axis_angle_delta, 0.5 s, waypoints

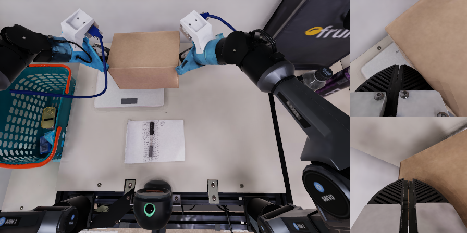R 478 -50 138, 51 43 -74, -67 75 -3, 0. L 488 203 133, 54 -36 -76, -63 -77 -8, 0. Camera 141 -24 583, 28 1 -96, 1 -100 -1

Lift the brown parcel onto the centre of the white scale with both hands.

right position: 0.0 10.8 0.4; rotation: 0.79 -0.19 0.58 2.9
left position: -1.0 4.1 -0.5; rotation: -0.62 0.21 -0.76 4.5
